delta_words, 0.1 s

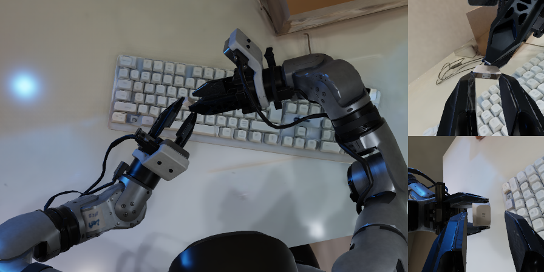R -9 836 192, -95 27 -14, 10 72 69, 34. L -27 843 181, 53 1 85, 78 40 -49, 21. Camera 953, 0 99 16, 100 0 0

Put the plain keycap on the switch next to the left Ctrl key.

R left 3 near 1 tipaway 0 close 2 L right 0 tipaway 0 close 11
